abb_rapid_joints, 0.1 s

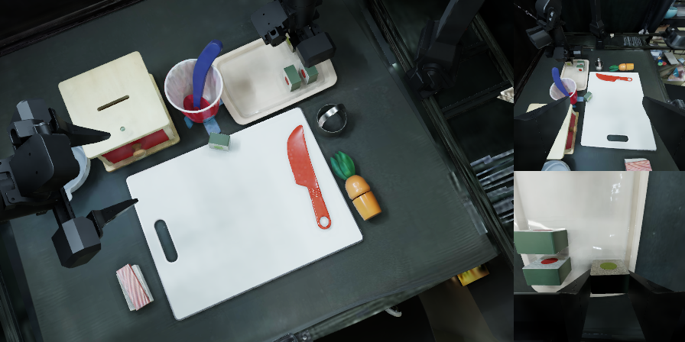R joints -46 95 57 -52 -1 -43, 181 -259 38, -3 0 -100, 100 -1 -3, 34. L joints 1 69 77 -46 0 0, -4 106 313, -1 -79 -61, -100 1 0, 86. Camera -195 7 870, 20 -10 -98, -44 -90 0
T_ROB_R: MoveAbsJ [-46.3,94.9,56.6,-52.5,-1.4,-42.7], vmax, fine, tool0;
T_ROB_R: g_MoveTo 33.8;
T_ROB_L: MoveAbsJ [1.3,69.2,77.2,-45.6,-0.3,0.1], vmax, fine, tool0;
T_ROB_L: g_MoveTo 86.0;

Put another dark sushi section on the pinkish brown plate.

T_ROB_R: MoveAbsJ [-46.3,95.1,56.4,-52.2,-1.4,-43.2], vmax, fine, tool0;
T_ROB_R: g_MoveTo 52.5;
